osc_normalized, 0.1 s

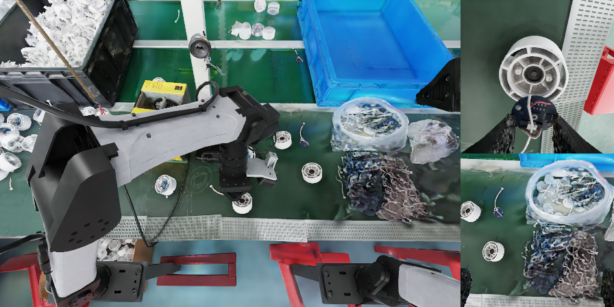R 277 -348 319, 48 2 -88, 2 -100 -1, 94. L 194 -3 65, -35 1 -94, -93 -10 35, 29. Camera 52 -2 565, 45 1 -89, 1 -100 -1

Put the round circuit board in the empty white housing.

[0.000, 0.000, 0.000, 0.000, 0.000, 0.000, -1.00, -0.001, -0.001, -0.003, 0.000, 0.000, 0.000, 0.49]
